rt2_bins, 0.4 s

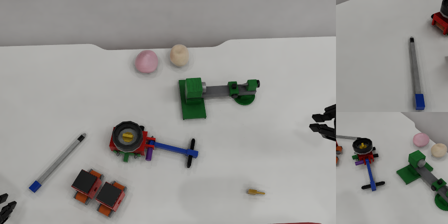R 359 -273 191, 30 59 -75, 89 -45 0, 16. L 261 378 60, 49 -40 -78, -64 -77 -1, 21. Camera 95 37 796, 45 -2 -90, -5 -100 0

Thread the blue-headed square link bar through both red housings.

0 128 128 128 128 128 128 188 124 131 130 128 128 128 168
